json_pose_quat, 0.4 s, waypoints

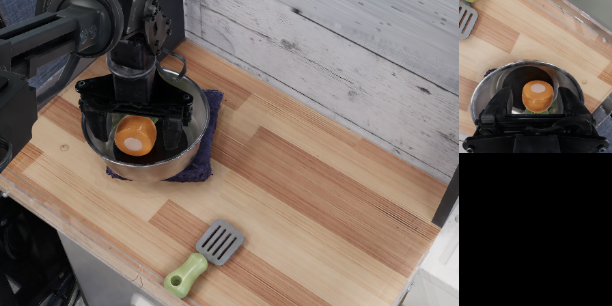R 316 125 53, -3 5 -100, -50 87 6, 51. Camera 48 -178 606, 45 33 -83, 59 -80 0
{"arm": {"position": [0.316, 0.125, 0.053], "rotation": [0.007, 0.258, -0.966, -0.028], "gripper": 0.051}}

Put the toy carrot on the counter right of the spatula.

{"arm": {"position": [0.316, 0.126, 0.045], "rotation": [0.008, 0.256, -0.966, -0.028], "gripper": 0.048}}
